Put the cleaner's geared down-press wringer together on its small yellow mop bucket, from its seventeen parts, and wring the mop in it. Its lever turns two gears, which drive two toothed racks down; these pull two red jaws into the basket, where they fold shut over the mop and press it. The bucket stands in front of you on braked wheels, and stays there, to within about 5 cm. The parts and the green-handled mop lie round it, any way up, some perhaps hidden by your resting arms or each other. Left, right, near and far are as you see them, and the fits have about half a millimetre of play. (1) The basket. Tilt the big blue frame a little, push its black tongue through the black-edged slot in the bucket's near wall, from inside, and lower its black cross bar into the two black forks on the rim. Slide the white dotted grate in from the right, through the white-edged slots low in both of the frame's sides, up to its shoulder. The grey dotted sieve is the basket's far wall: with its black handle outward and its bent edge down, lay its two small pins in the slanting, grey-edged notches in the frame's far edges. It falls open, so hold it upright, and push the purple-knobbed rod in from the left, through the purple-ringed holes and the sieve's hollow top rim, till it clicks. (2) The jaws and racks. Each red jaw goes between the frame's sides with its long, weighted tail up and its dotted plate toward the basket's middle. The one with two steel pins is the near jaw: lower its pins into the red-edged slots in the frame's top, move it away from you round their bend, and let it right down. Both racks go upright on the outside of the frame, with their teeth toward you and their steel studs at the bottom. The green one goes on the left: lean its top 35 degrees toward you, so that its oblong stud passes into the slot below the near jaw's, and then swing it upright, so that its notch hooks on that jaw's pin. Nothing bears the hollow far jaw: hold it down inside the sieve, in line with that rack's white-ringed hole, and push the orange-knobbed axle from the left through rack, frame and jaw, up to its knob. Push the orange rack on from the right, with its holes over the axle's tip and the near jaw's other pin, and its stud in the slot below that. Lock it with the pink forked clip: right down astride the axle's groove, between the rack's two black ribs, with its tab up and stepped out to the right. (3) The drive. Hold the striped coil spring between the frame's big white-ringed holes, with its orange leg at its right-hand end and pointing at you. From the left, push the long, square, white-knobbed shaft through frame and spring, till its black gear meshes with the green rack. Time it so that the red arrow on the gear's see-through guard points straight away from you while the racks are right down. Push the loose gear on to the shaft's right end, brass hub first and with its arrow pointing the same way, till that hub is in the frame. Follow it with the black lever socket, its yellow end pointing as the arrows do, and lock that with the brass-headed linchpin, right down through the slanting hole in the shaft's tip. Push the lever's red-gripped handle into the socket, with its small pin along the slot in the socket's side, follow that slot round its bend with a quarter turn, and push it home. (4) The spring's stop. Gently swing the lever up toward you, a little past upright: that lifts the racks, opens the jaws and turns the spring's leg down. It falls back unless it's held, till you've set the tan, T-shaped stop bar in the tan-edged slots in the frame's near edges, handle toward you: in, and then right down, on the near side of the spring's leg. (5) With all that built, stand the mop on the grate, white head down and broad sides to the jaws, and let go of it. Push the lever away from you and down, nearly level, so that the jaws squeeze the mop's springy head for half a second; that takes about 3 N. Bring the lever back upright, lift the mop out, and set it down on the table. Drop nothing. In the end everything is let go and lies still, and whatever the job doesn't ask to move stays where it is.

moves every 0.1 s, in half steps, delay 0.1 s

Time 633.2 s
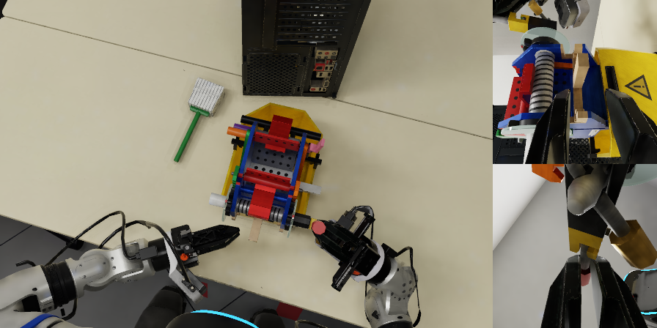C570 R523673291428440535442526423007e556693235 L495703294595502530498600496029e414683263

L456514500462478496500
L462516505460476497500
L462520507460476499500
L464520506458476499500
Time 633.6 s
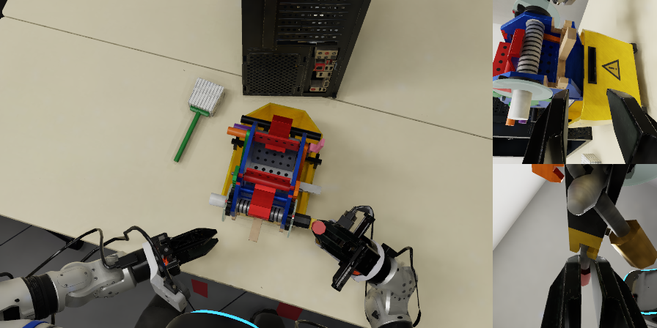C570 R523673291428440535442526423007e556693235 L487706294591510540501597475030e410676259

L464522506458474499500
L464522506458474499500
L464524506458474499500
L465524510460474499500
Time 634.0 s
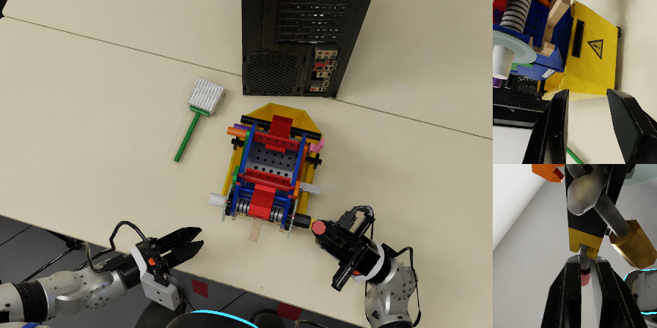C570 R523673291428440535442526423007e556693235 L480709295585521549506588453030e409671257

L466524512460474499500
L466524518460472497500
L466524520460472497500
L468524526462470496500
